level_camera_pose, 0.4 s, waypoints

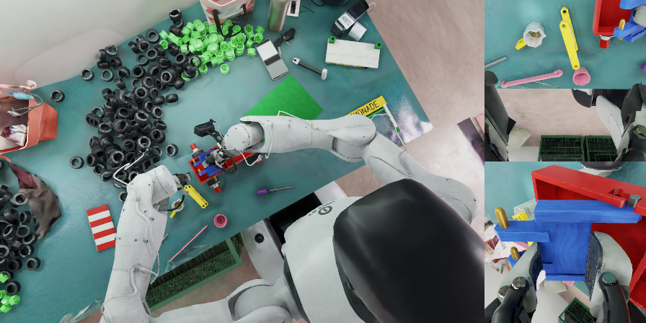R -124 1147 44, -56 76 -32, 66 65 37, 40. L -219 1008 -33, 0 100 0, 88 0 48, 102. Camera 1265, 0 100 4, 100 0 0
R469787261444576468566565537040 L445752242500600500588500548102

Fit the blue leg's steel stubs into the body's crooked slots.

R467787260443576468566565537000 L445752242500600500588500548103
